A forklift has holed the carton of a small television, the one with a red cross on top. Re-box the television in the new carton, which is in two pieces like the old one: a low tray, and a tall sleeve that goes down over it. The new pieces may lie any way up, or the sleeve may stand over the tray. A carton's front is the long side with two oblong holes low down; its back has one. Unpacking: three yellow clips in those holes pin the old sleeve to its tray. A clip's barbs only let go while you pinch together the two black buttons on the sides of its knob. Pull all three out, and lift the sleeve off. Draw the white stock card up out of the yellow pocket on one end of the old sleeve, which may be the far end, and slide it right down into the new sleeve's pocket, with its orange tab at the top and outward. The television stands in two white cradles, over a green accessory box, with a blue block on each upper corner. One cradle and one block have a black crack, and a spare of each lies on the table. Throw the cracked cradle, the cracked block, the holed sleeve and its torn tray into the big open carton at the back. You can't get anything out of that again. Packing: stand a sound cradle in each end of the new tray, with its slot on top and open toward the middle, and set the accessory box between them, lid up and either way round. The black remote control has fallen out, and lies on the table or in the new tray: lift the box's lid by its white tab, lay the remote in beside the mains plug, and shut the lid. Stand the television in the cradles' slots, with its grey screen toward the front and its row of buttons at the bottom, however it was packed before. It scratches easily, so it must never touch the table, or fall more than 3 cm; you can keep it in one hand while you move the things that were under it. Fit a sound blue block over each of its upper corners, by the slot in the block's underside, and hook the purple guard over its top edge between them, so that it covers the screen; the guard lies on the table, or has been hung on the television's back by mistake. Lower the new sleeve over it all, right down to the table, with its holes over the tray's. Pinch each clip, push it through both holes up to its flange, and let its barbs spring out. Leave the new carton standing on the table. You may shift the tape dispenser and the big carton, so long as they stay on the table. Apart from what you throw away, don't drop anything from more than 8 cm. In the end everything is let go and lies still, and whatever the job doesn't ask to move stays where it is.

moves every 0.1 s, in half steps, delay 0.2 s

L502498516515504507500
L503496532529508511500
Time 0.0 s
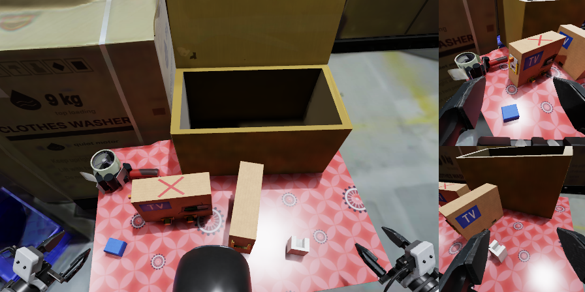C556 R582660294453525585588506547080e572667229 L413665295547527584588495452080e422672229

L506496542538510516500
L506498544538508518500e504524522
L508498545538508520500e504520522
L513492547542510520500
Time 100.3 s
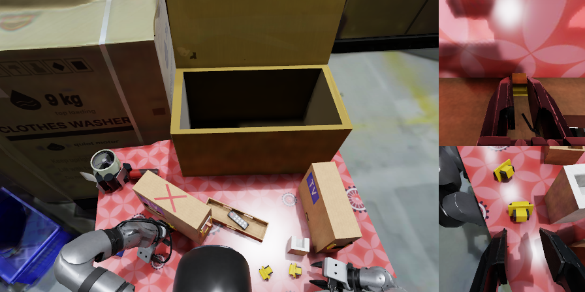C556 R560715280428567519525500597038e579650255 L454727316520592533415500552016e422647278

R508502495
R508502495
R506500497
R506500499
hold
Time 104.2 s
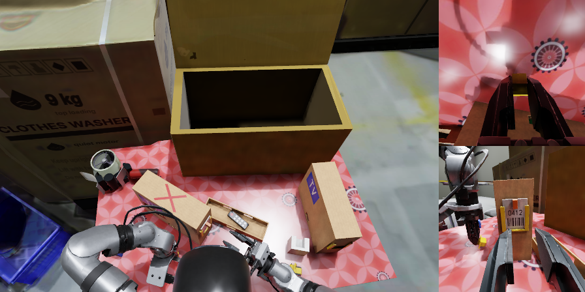C556 R499695302417479552553501585027e567683257 L457724292498600498403498525016e425646283

R476474504507498509500 L505504510
R480476506507500507500 L505504510
R478476506507498507500 L505502508
R478476506509498507500 L503502508
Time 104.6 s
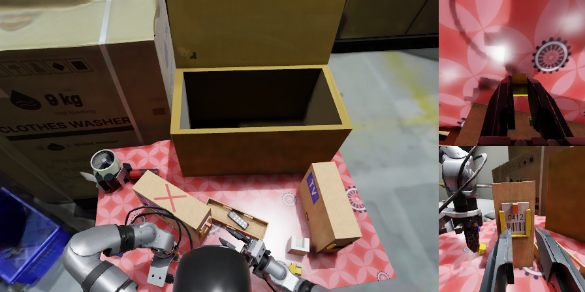C556 R496694304418477552553502585027e565684257 L457725293498600499403498525016e426646283

R482478502507498507500 L503502508
R488482499507498505500 L503500506
R490480499507498505500 L505498506
R490480499507498505500 L505498506
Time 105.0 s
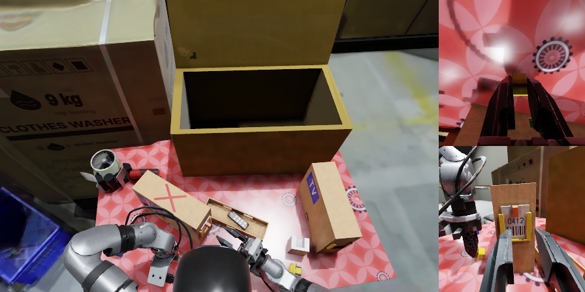C556 R495694305419475553554502584027e564686258 L457725293498600499403498525016e426647283

R490478497507496505500 L505498506
R490478497507496505500 L505498506
R490478497507498505500 L505498506
R490480499507498505500 L505498506
R490480497507498505500 L505498506
R490480497507496505500 L503498506
R490478497507496505500 L503498506
R490478497507498505500 L505498506
R490478499507498505500 L505498506
R490478497507496505500 L505498506
R490480497507496505500 L503498506
R490480497505498506500 L503498506
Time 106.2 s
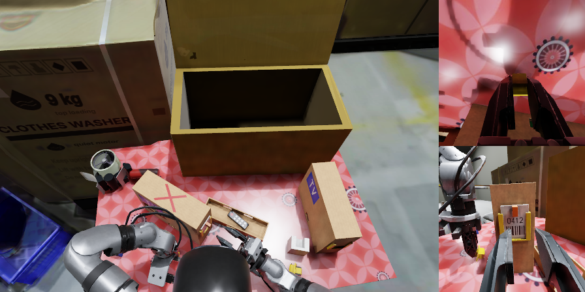C556 R495694305419476553554501584027e563686258 L457725293498600499403498525016e426647283

R492480499505498506500 L503498506
R490478497507498505500 L505498506
R490480497507498505500 L503498506
R490480497507496505500 L503498506
R490480497505496506500 L502498504
R492478497505498506500 L502498504
R492478497505498506500 L503498506
R492480497507498505500 L504498504
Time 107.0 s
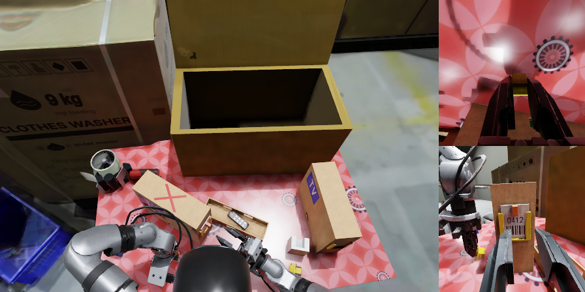C556 R495694305418476552554501584027e563686258 L457725293498600499403498525016e426647283

R492482499505498506500 L502498504
R492482499505498506500 L503498506
R492480497505498506500 L502498504502500498524
R490478497507498505500 L502498504502500498524
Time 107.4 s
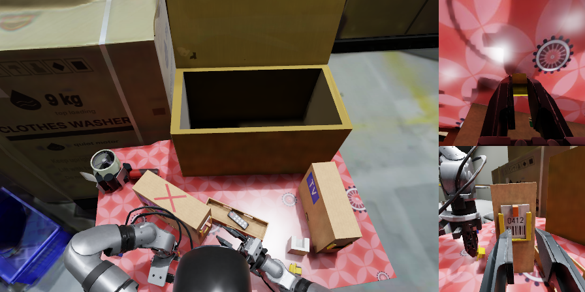C556 R495694305418476552554501584027e564686258 L457725293498600499403498525016e426647283

R490478497507496505500 L503498506502500500518
R492480497505496506500 L502498504
R492480497505498506500 L502498504
R492480497505498506500 L502498504
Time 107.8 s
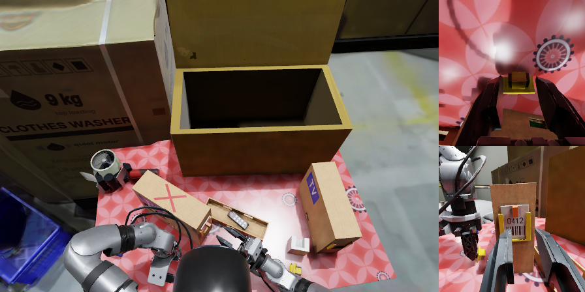C556 R495694305418476553554501584027e564686258 L457725293498600499403498525038e426647283

R492480497507498505500 L502498504
R492480497505498506500 L502498504
R492482499505498506500 L502498504
R492480499505498506500 L502498504
R492482497505498506500 L502498504
R492482497505498506500 L502498504
R492480497507496505500 L502498504
R492480497505498506500 L502498504
R492480499505498506500
R490480499507498505500 L502498504
R492482497507498505500
R492482497505498506500
R490478497505496506500
R490478497505496506500
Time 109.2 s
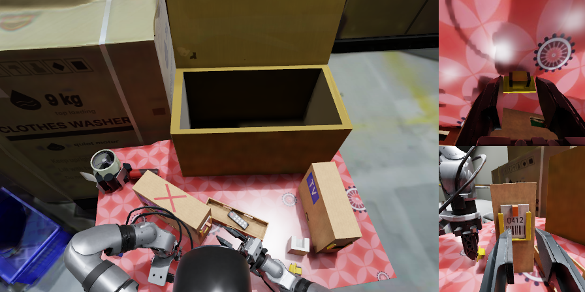C556 R495694305418476553554501584027e564686258 L458725293498600500403498526038e426647284

R490478497505498506500
R492480499505498506500
R492480497507498505500
R492480497507498505500
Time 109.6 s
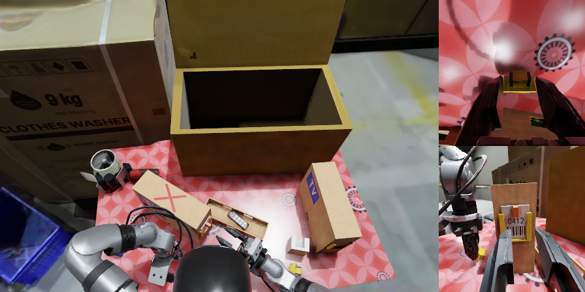C556 R495694305418476552554501584027e564685258 L458725294498600500403498525038e426647284

R492480497507498505500
R492480497507498505500
R492480497507498505500
R492480497505498506500
R492480497505496508500
R492480497505496508500
R492480499505498506500
R492480499505498506500
R490480497505498506500
R490480497505498506500
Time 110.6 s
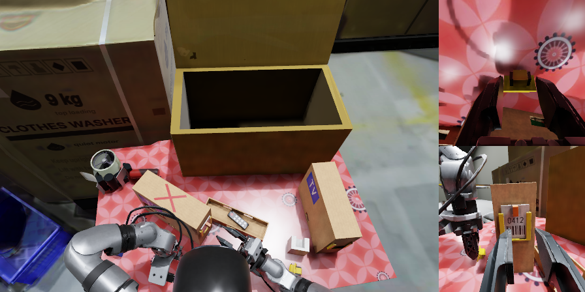C556 R495694305418476552554501584027e564685258 L458725294498600500403498525038e426647284

R490480497507498505500
R492480497507498505500
R492480497507498505500
R487472495505496506500
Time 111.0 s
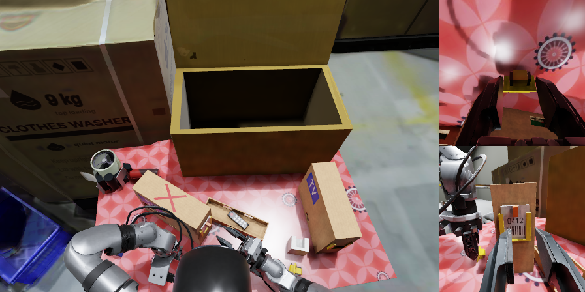C556 R495694305418476552554501584027e564685258 L458725294498600500403498525038e426647284

R483464496505498506500
R483464496505496506500
R485470495507496505500
R490478497507496505500
R492484497507498505500
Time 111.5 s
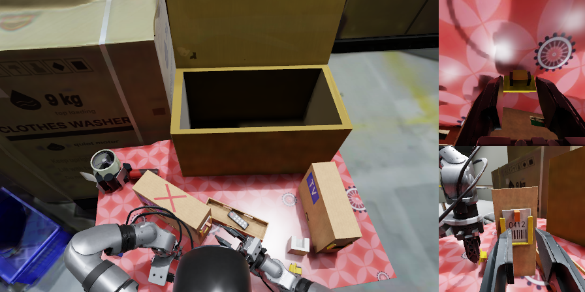C556 R494692305418476553554502584027e564685258 L458725294498600500403498525038e426647284

R494486499507498505500
R494486499507498507500
R496488496507498505500
R496488496507498507500
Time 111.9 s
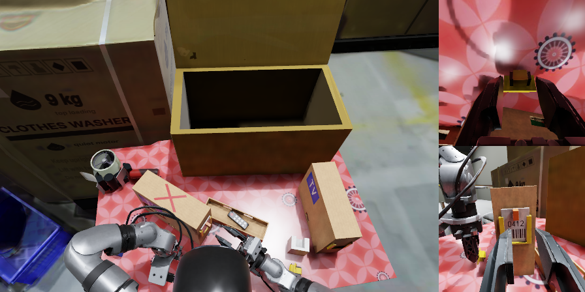C556 R494693305419476553554501584027e564685258 L458725294498600500403498525038e426647284

R494484497507496505500
R492482497505498506500
R492480497505498506500
R492480497505498506500
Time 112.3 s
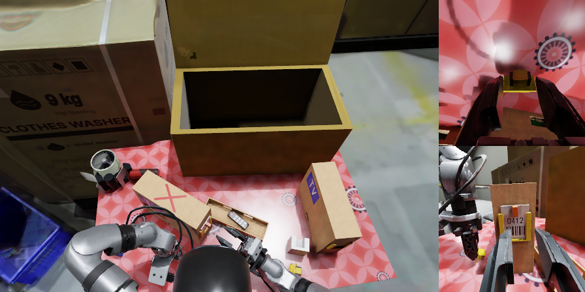C556 R495694305418476552554501584027e563686258 L458725294498600500403498525038e426647284

R492482497505498506500
R492482497505498506500
R492482497505498506500
R492482497505498506500
R492482499505498506500
R494484499505498506500
R496488498
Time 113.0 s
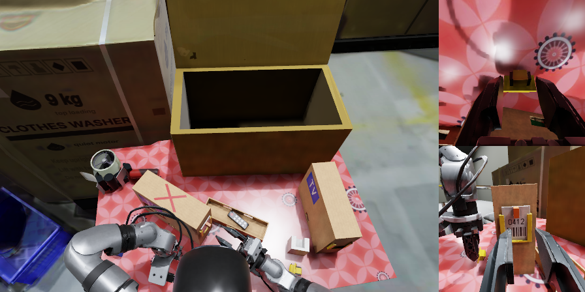C556 R494693305418475552554501584027e563686258 L458725294498600500403498525038e426647284

R496488498
R496492498
R496492498
R496492498
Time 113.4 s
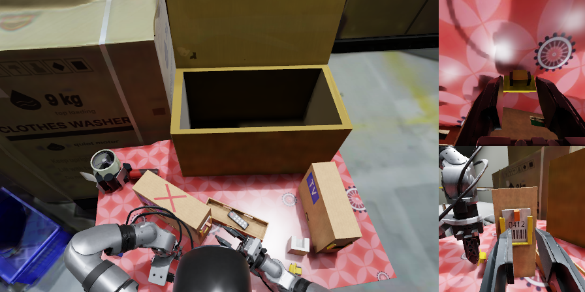C556 R494692305419473552554501584027e563686258 L458725294498600500403498525038e426647284

R496492498
R496492498
R496492498
R498492500
R498494500
R498496500
hold
R500496500
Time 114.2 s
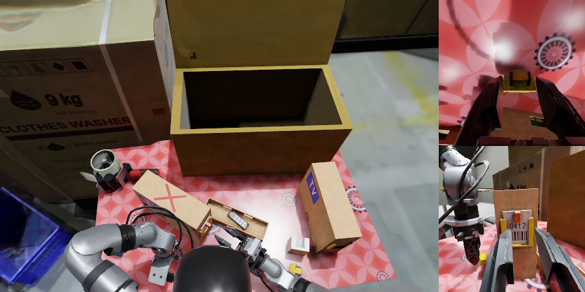C556 R494692305419473552553501585027e563686258 L458725294498600500403498525038e426647284

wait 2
R492494501500498500500
R486490501500496500500
R480492506
R481494508
R479496512
R479496510
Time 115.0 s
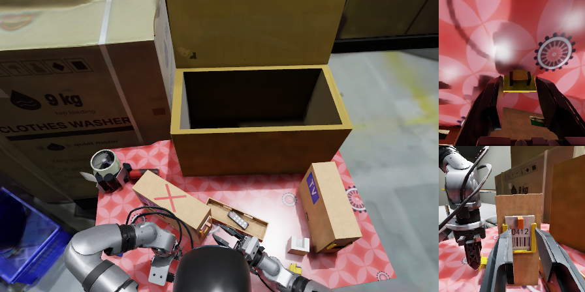C556 R492690305418472550552500586027e563686259 L458725294498600500403498525038e426647284

R481496510
R487498507
R488498505
R486498505
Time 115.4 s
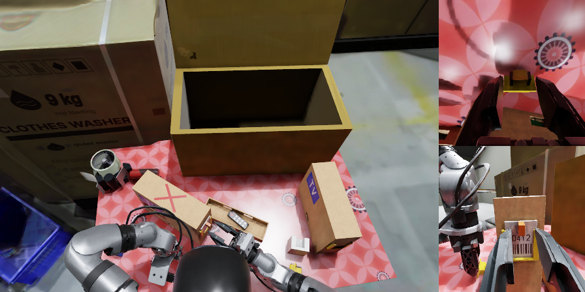C556 R489689307418472550552500586027e561687261 L458725294498600500403498525038e426647284

R488498505
R488498505
R490498505
R490498505
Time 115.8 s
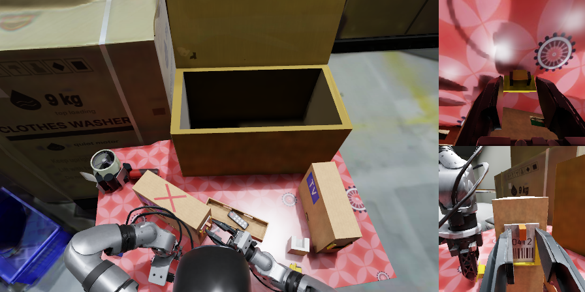C556 R487689308418472550552501586027e560687262 L458725294498600500403498525038e426647284

R494500503
R496500502500500498473
R496500500500500498473
R496500500500500500487
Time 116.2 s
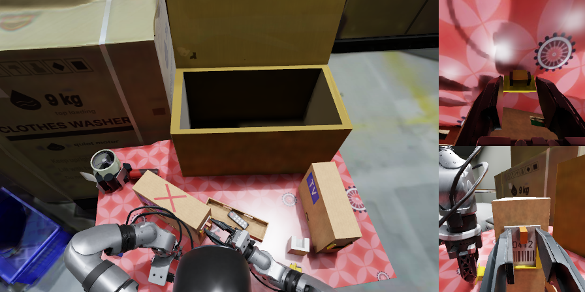C556 R486688309418472550552501586020e560688263 L458725294498600500403498525038e426647284

R498500500500500500494
R498500500500500500494
R498500500500498500494
hold
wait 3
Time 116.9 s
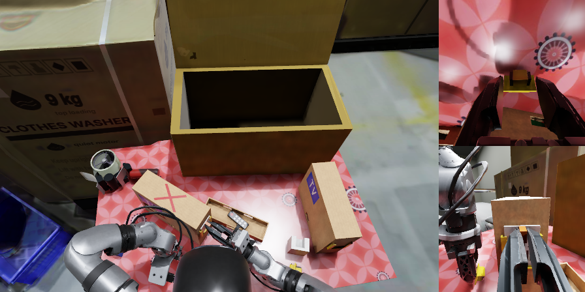C556 R486688309418473550552500586007e560687263 L458725294498600500403498525038e426646283

R500482500 L500480500
R500464500 L500458500
R500452500 L499444494
R500450502 L499444488
R500450502 L481460488494502503500
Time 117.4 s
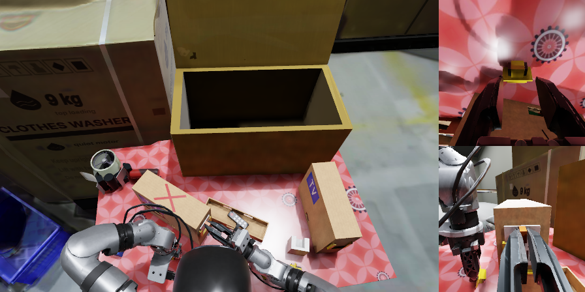C556 R485685308417473549551500586007e561686264 L458721295498600502403498524038e425644282

R500448502 L463476490492502505500
R504452500 L467490493492502505500
R506452499 L483498496
R529468491500498500494 L496502496
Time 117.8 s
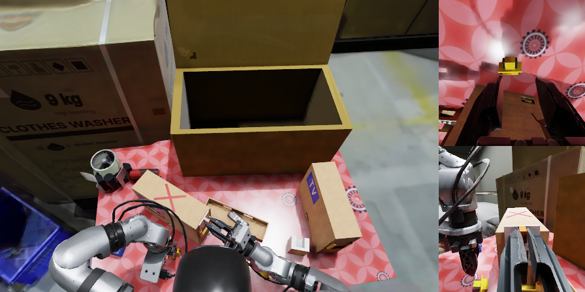C556 R485676308417473549551500586007e565681265 L453713294496600500403496525038e423641278

R549480483500496500494e535470464
R569484487502488504494e538462460
R576476495505480508494
R584474500505480510494
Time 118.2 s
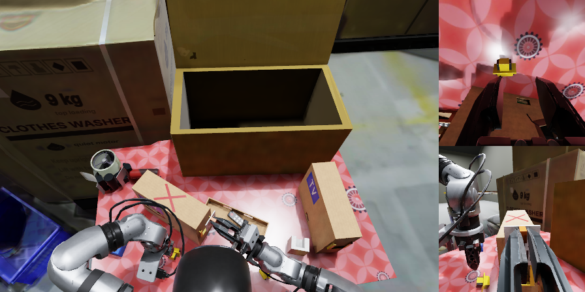C556 R491673306416475547549501587007e570677263 L452713294495600499403496525038e423640277

R586480496501486510494
R574482495501490510494
R571484489501498512494
R577486482499502514494
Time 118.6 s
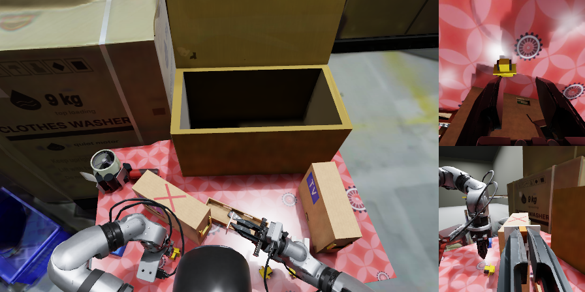C556 R505670304412471536538501593007e575669259 L452713294495600499403496526038e423640277

R578488478499506514494
R578488476502512516494e508484455
R577492470502518516494e503488451
R577492470502522516494
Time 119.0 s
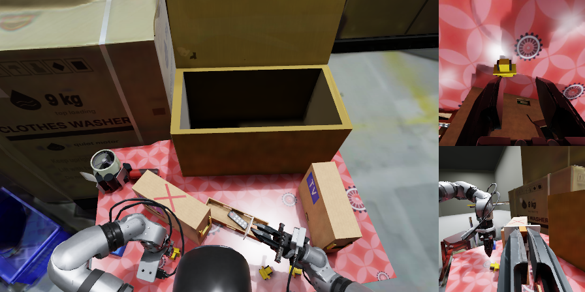C556 R519669299415463538538507592007e577664252 L452713294495600499403496526038e423640277

R575494469502526516494
R577500468501532514494
R562502474501528510494
R562504474501532510494
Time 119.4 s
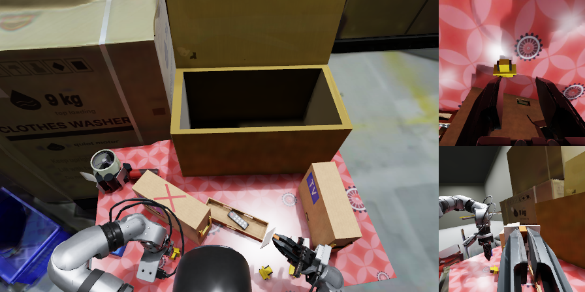C556 R530668294425455548548512587007e577662245 L452713294495600499403496526038e423640277

R570508471499536510494
R575510471499544508494e477506424
R574510475500546504494e470508423
R570510479500544496494
